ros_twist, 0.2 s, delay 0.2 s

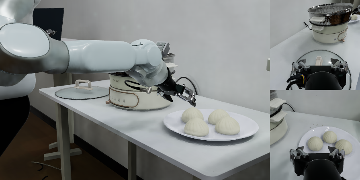R 475 -336 90, 76 19 -63, 23 -97 -1, 90. L 433 352 117, 54 -62 -57, -80 -60 -10, 90. Camera -270 -1052 370, 59 78 -22, 80 -60 0

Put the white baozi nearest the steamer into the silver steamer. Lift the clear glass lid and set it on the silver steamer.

right_twist: {linear: {x: 0.010, y: -0.004, z: -0.014}, angular: {x: -0.03, y: 0.14, z: 0.05}}
right_gripper: {position: 0.090}
left_twist: {linear: {x: 0.003, y: 0.016, z: -0.028}, angular: {x: 0.05, y: 0.21, z: -0.25}}
left_gripper: {position: 0.090}
